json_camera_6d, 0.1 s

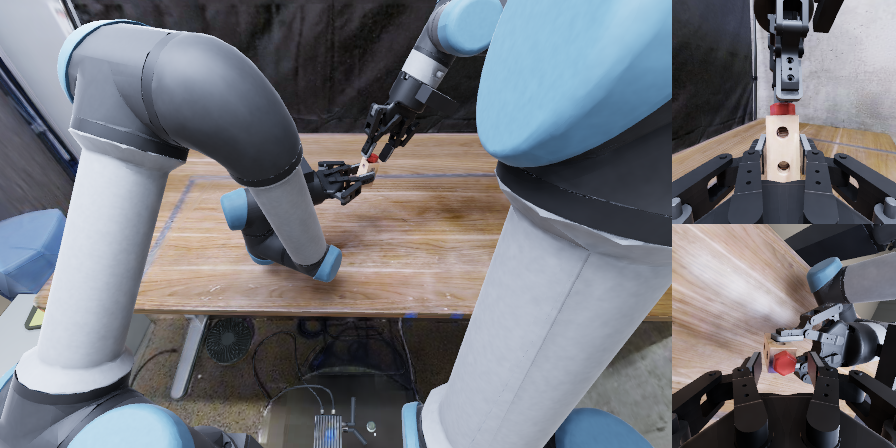R 87 -153 668, -44 76 48, -75 -2 -66, 46. L 60 -112 696, 91 -30 28, 41 66 -63, 29. Camera 630, -1 -69 -72
{"right": {"position": [0.087, -0.153, 0.668], "rotation": [0.491, 0.651, -0.579, -0.751, -0.019, -0.660], "gripper": 0.046}, "left": {"position": [0.060, -0.112, 0.696], "rotation": [-0.007, -0.691, -0.723, 0.413, 0.656, -0.631], "gripper": 0.029}}

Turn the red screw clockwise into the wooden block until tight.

{"right": {"position": [0.086, -0.155, 0.669], "rotation": [0.729, 0.614, -0.304, -0.525, 0.215, -0.824], "gripper": 0.046}, "left": {"position": [0.059, -0.113, 0.695], "rotation": [-0.008, -0.689, -0.725, 0.415, 0.658, -0.629], "gripper": 0.000}}
